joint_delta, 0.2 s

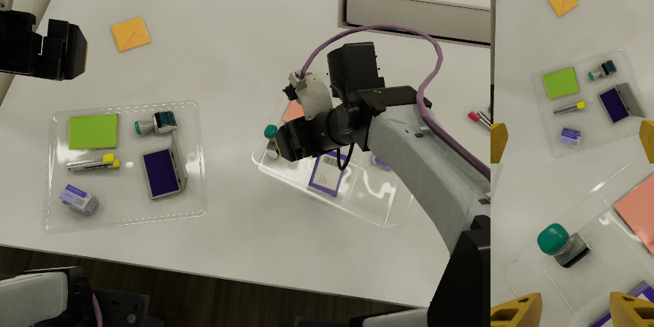R joints 16 91 61 -39 -16 -14, 325 -89 103, 26 36 -89, 57 -81 -16, 47. L joints 13 76 98 -83 7 11, 276 272 317, 49 -1 -87, -1 -100 1, 94. Camera -10 -9 707, 41 1 -91, 13 -99 5

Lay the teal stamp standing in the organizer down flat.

R486502473575417367499
